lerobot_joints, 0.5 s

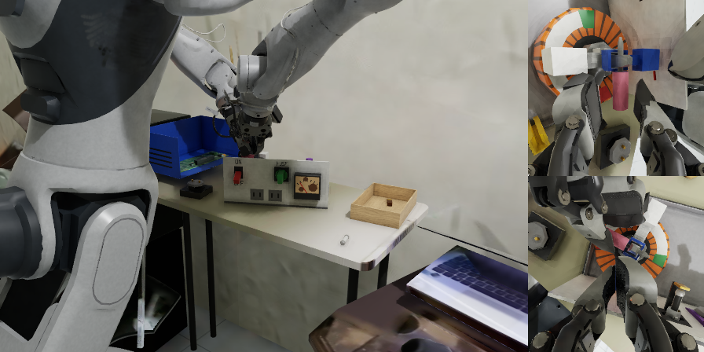R joints 17 -54 -46 -121 15 32 5, 359 -44 139, 40 45 -79, 70 -71 -5, 0. L joints -1 -78 41 -57 -33 -47 -34, 385 -10 107, -34 -65 -68, -76 -23 60, 25. Camera -517 -756 445, 75 58 -32, 61 -79 0
{"right_j1.pos": 16.6, "right_j2.pos": -54.0, "right_j3.pos": -45.7, "right_j4.pos": -120.8, "right_j5.pos": 15.0, "right_j6.pos": 32.3, "right_j7.pos": 5.2, "right_grip.pos": 0, "left_j1.pos": -0.8, "left_j2.pos": -78.0, "left_j3.pos": 41.0, "left_j4.pos": -57.3, "left_j5.pos": -33.1, "left_j6.pos": -46.7, "left_j7.pos": -33.7, "left_grip.pos": 21}

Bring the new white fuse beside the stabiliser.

{"right_j1.pos": 22.1, "right_j2.pos": -48.2, "right_j3.pos": -47.4, "right_j4.pos": -127.0, "right_j5.pos": 14.9, "right_j6.pos": 32.6, "right_j7.pos": 7.4, "right_grip.pos": 33, "left_j1.pos": -5.0, "left_j2.pos": -74.7, "left_j3.pos": 40.9, "left_j4.pos": -60.6, "left_j5.pos": -35.5, "left_j6.pos": -47.6, "left_j7.pos": -36.8, "left_grip.pos": 21}
